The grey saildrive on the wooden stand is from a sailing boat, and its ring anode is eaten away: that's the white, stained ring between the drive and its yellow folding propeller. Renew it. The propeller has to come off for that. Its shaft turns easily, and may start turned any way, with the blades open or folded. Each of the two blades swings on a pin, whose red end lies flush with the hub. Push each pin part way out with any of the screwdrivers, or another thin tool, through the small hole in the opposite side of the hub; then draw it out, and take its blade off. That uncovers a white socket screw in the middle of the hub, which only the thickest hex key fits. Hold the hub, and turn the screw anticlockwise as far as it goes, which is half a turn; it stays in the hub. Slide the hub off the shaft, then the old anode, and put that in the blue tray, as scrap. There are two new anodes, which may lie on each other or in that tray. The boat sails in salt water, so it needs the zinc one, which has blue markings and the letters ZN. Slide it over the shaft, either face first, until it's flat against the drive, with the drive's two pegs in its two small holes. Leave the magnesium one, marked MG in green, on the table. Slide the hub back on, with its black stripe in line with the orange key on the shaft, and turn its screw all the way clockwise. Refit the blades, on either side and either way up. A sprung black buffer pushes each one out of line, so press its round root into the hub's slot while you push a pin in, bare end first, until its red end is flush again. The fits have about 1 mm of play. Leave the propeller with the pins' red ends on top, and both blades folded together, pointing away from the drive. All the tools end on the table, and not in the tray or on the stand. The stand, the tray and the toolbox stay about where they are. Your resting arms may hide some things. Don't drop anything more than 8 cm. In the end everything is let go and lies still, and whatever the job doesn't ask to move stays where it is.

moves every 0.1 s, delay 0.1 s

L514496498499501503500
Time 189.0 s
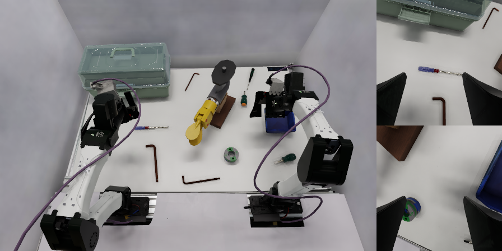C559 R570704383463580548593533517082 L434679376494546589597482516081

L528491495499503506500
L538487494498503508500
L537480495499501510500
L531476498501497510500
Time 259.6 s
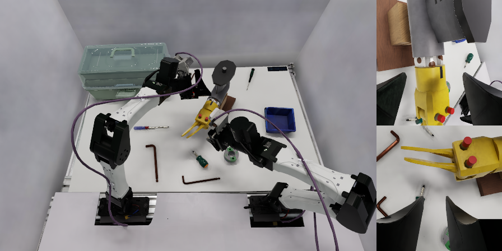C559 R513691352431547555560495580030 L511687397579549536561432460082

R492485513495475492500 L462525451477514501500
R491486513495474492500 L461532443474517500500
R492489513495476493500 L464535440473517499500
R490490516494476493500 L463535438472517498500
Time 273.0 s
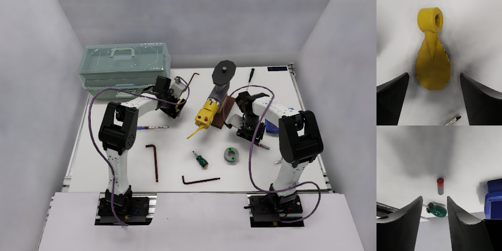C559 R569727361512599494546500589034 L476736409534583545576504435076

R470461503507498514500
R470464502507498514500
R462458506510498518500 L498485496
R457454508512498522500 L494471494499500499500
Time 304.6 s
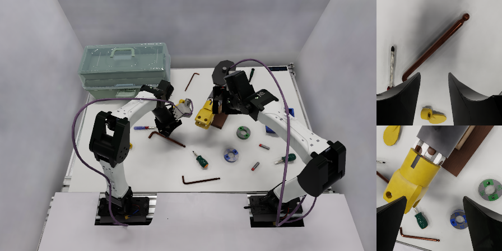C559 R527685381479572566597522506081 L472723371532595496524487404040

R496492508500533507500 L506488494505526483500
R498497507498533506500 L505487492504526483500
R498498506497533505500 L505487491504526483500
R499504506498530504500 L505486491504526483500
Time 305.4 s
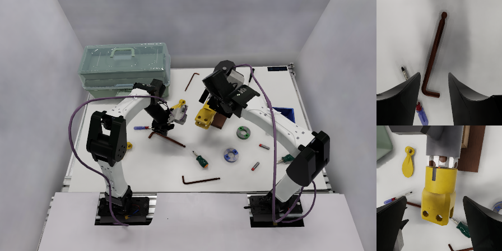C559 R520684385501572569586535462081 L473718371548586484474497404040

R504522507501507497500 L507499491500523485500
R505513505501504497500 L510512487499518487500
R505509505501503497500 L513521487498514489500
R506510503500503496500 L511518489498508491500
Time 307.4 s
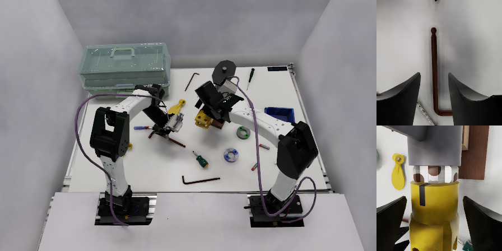C559 R518700390506571570584534458081 L477723367556578472452503413040

hold
hold
hold
hold
R501500500500500499476 L501511500
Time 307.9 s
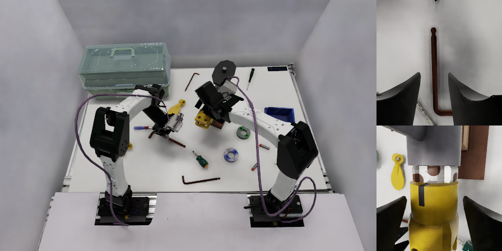C559 R518701390507572570584533458081 L477723367556578472452503412040

R501500500500500499476 L502520500
R500500500500500499483 L502521501
R500500500500500499494 L503520503
R501500500500500499494 L503515506503499499500
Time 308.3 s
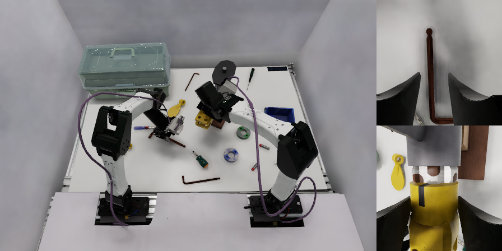C559 R518701390507571570584534458064 L477729366555578470452500412040

R501500500500500499494 L503513505503499499500
R500500500500500499504 L503509505
L503508505
L504507504
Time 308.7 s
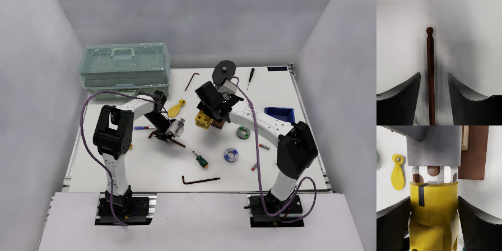C559 R518701390507571570584534458064 L478733366556578472453502412040

L503508502
L503506502
L502506502
L503506502
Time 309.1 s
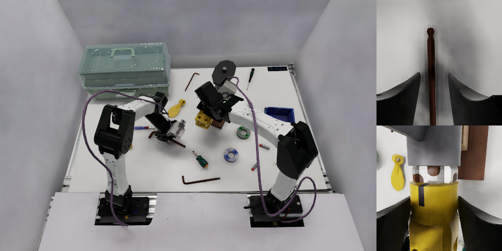C559 R518701390507571570584533458064 L478735366556578472453502412040

L502506502
L502504502
L502501503
L501500503
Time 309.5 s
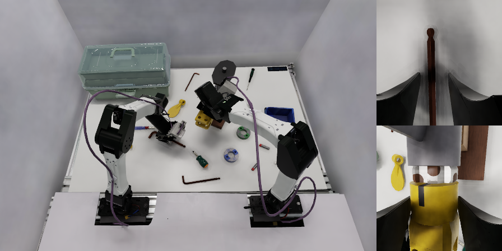C559 R518701390507571570584533458063 L479737366556578472453502412040

L501500502
L501500503501500499468
L501500503501500499468
L501500502501500499478
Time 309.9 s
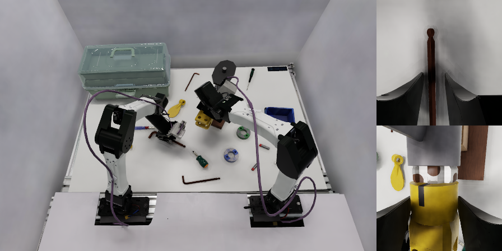C559 R518701390507571570584533457063 L479737366556578472453502412010

L501500502
L501500502
L501500502
L501500502
L501500502
L501500502
L501500502
L501500502
L501500502
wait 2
L500489501501500500491
L500477501501500500491
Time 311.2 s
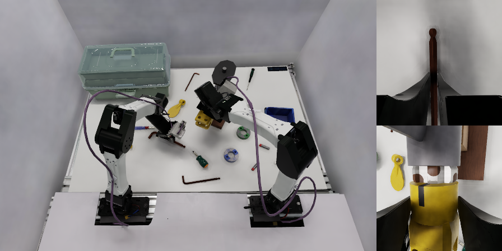C559 R518701390507571570584533457063 L479737366556578472453502412010

L500466501501500500492
L500456501
L500458500488482507492
L499464497474465514492
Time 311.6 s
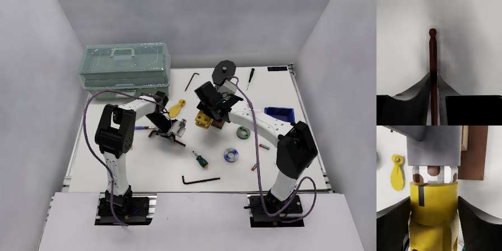C559 R518701390507571570584533457063 L479733368556578473454502411010

L498471494462449520492
L497479491455441523492
L496487488449436525492
L496490487447434525492
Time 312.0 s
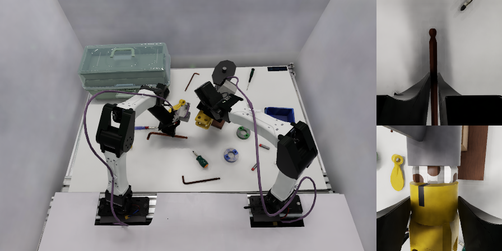C559 R518701390507571570584533457063 L480729369556579475494473404010

L496487489447433526492
L496485493448432526492
L501476488462445513492
L507470482477459501492
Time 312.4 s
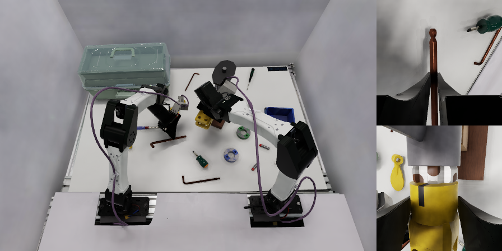C559 R518701390507571570584533457063 L479730367555578471559439447010

L514464476491470491492
L521454477501476485492
L525449485508479481492
L526451488510480479492
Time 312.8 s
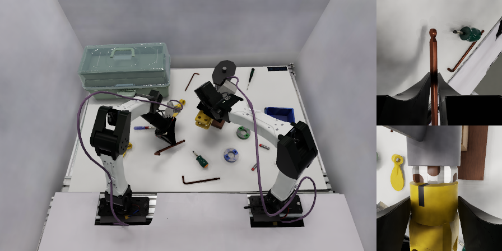C559 R518701390508571570584533457063 L481724357567572482566431469010

L526456488509481478492
L526458487509482478492
L526457488510482477492
L526455490511482477492
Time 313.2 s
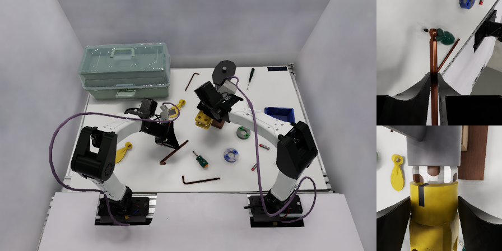C559 R518701390508571570584533457063 L486718349579561499559423476010

L526454493511483477492
L526453497511483478492
L525457508511485481492
L523462518510486484492
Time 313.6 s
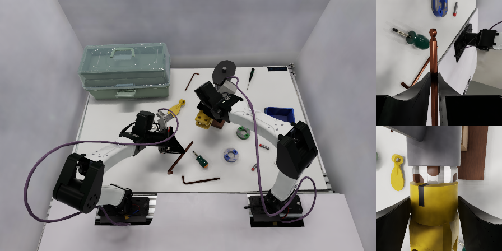C559 R518701390508571570584533457063 L493710342588546513548415478010

L517469524508488489492
L513476526507490492492
L510483525505492495492
L509487523505494497492
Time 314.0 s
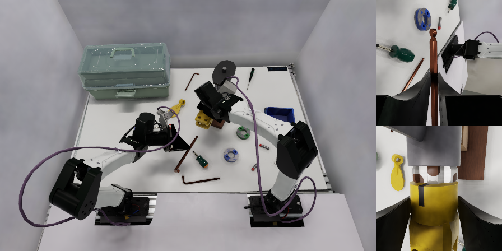C559 R518701390508571570584533457063 L497706346590538520542412478010

L508487522505495498492
L509482523507496498492
L510478525508496497492
L510477526509496497492
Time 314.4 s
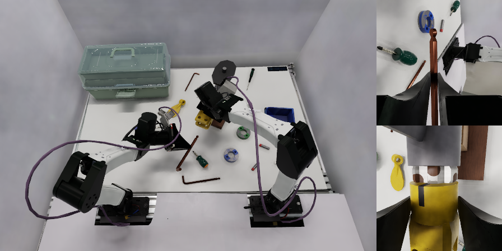C559 R518701390508571570584533457063 L498708348590540519543412481010

L509478523508496497492
L508479520508496497492
L507479518508496497492
L506478517508496497492
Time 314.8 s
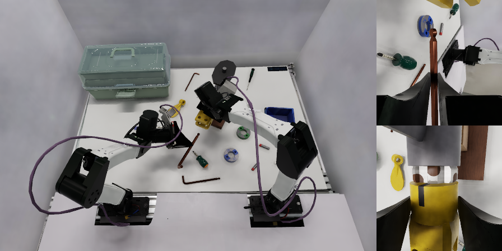C559 R518701390508571570584533457063 L499708350590539520543412481010

L505478517508496497492
L505479517508496497492
L505479516508496497492
L505481514507496498492
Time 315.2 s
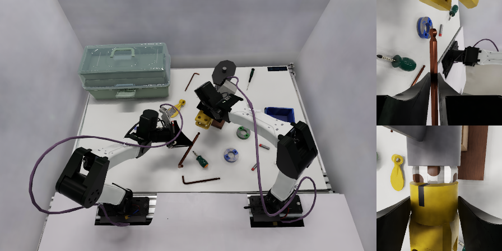C559 R518701390508571570584533457063 L500706352590538522542412479010

L503486509505497498492
L501492504503498499492
L499495501
L499496500
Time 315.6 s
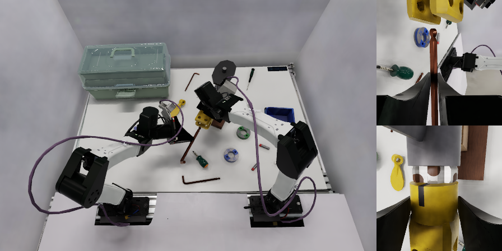C559 R518701390508571570584533457063 L501703355590536526542412477010

L499497499
hold
hold
L500502499
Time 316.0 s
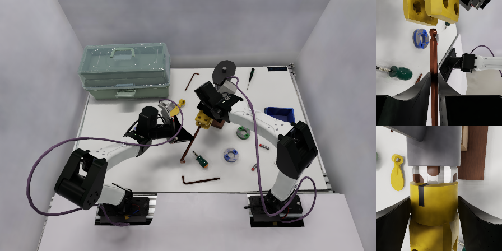C559 R518701390508571570584533457063 L501702355590535526542412476010

L500502499
L500502499
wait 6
L500502499
hold
L500502499
L500502499
L500500498499502500492
L501498496499503499492
L504497501499503499492
L507497506498503498492
L509497511498502498492
L510496514498502498492
L508494512
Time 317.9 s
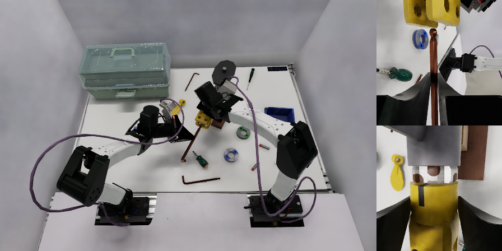C559 R518701390508571570584533457063 L502703356590536525541412477010

L508493510500502498492
L507493509500502498492
L508494510499502498492
L507495509499502498492
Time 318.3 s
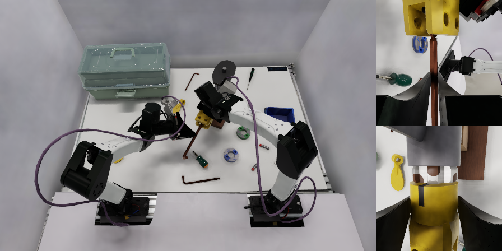C559 R518701390508571570584533457063 L503702359590535525541412477010

L505497508499501499492
L503500507500500500492
L502499505
L502499505
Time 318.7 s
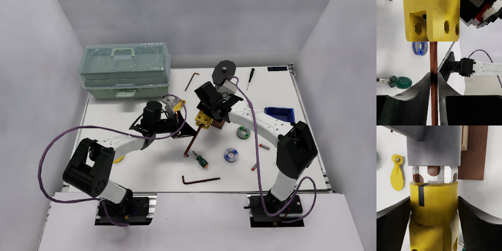C559 R518701390508571570584533457063 L504702360590535525541411477010

L502498505
L502498505
L502498505
L502498505
L502498505
L501499503
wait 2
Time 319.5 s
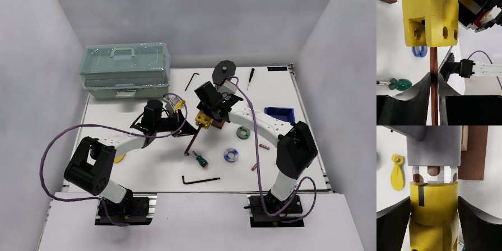C559 R518701390508571570584533457063 L505702361590535525540412477010

hold
L499501501
L499501503499499500492
L499501502
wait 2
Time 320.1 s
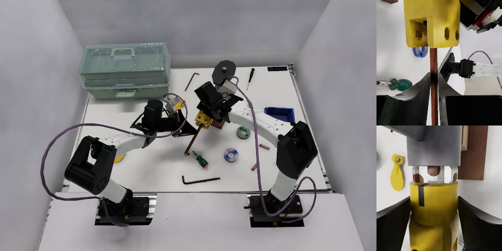C559 R518701390508571570584533457063 L505702362590535525541411477010

hold
L499499502
L500499504
L500499504
L500500503
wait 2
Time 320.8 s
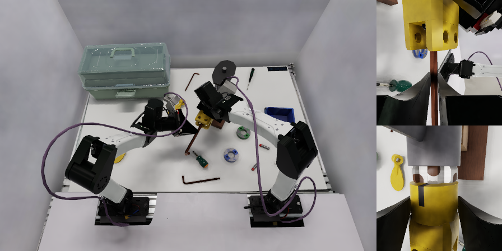C559 R518701390508571570584533457063 L505702362590535525540411477010

L499501502
L500501503
L500500503
L500499502
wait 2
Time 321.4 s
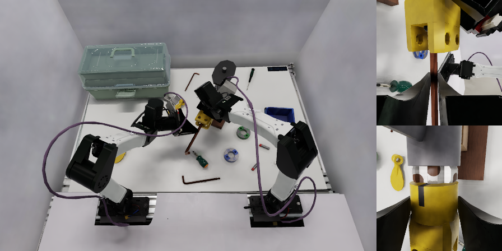C559 R518701390508571570584533457063 L505702363590535525541411478010

L501499501
L502499501500501500492
L502499501
L502501500
L501502498
L501502498
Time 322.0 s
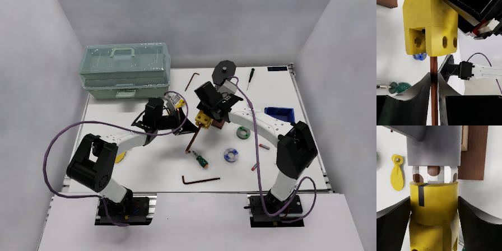C559 R518701390508571570584533457063 L506702364590535525540411477010

L501503498499500501491
L500505497497500502491
L502504500
L503504503
L504504505
L504504505
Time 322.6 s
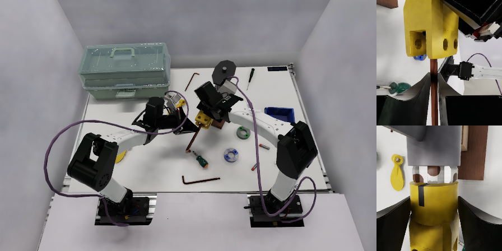C559 R518701390508571570584533457063 L506702365590535524541411478010

L504505505
L504505505
L503503503499500501491
L502501502501500500492
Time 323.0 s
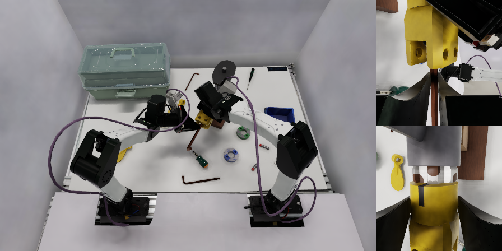C559 R518701390508571570584533457063 L507702367590535524541411478010

hold
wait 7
R502495501500501503500
R503490502501501505500
R502489502505501511500
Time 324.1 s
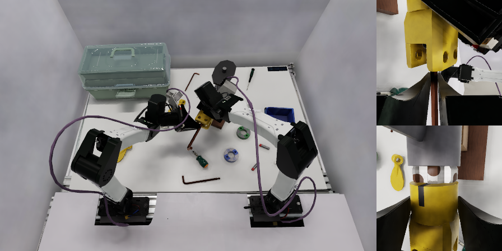C559 R518701390507571570584533457063 L507702367590535525540411478010

R501489502509500517500
R500489502513500523500
R500488503515501526500
R500488502515501526500
